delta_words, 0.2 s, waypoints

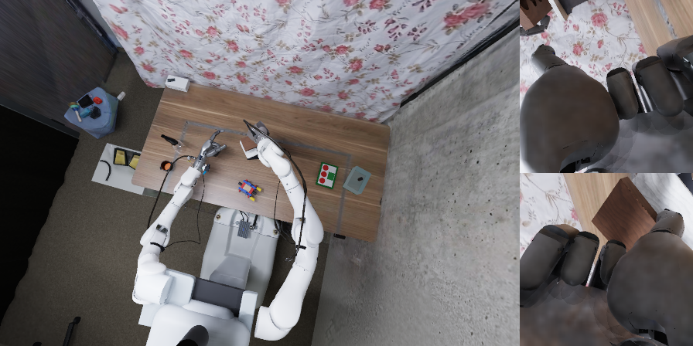R -2 1071 393, 28 95 11, 37 -1 -93, 65, tips -34 -133 237, -33 -213 235, 0 -139 141, 17 -145 132, 34 -150 121. L -189 1149 410, 98 -10 20, -14 40 90, 97, tips -55 117 234, -58 232 229, -8 139 139, 10 147 132, 30 150 125. Camera 1305, 0 98 20, 100 0 0

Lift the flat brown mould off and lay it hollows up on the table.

R up 4 away 1 tipaway 0 close 44 L open 1
